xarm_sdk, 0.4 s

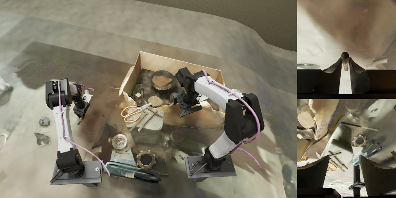R 260 -186 352, 10 -4 -99, -95 -31 -9, 72. L 396 422 68, -1 2 -100, -34 -94 -2, 17. Camera -197 -6 1133, 56 -3 -83, -5 -100 0
right.set_servo_cartesian([260.3, -186.3, 351.6, -175.0, -4.0, -72.0])
right.set_gripper_position(706)
left.set_servo_cartesian([395.9, 422.4, 68.1, -178.9, 1.3, -20.1])
left.set_gripper_position(166)

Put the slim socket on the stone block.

right.set_servo_cartesian([237.8, -314.3, 357.8, -171.4, -6.5, -73.8])
right.set_gripper_position(849)
left.set_servo_cartesian([392.4, 420.5, 81.0, -179.4, 1.3, -20.1])
left.set_gripper_position(0)
